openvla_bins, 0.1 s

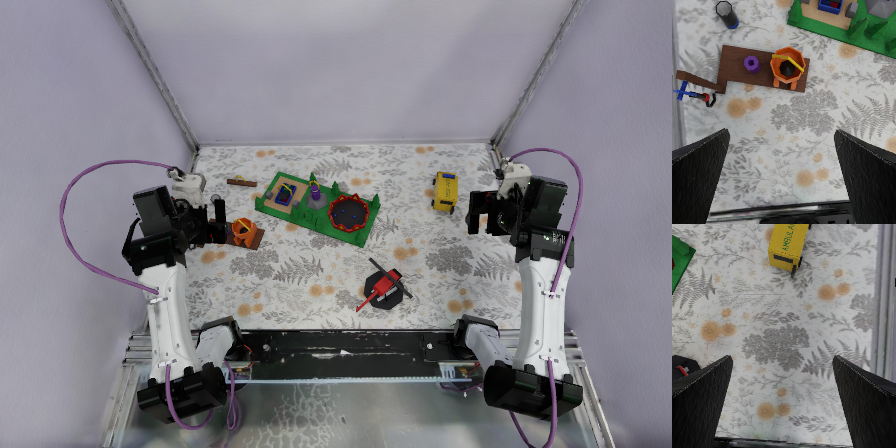R 367 -18 810, -4 -36 93, 100 -8 1, 88. L -314 4 820, 7 -33 94, 100 6 -6, 88. Camera 965, -2 -51 -86

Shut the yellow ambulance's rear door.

129 128 128 128 128 128 252 128 128 128 128 128 128 255
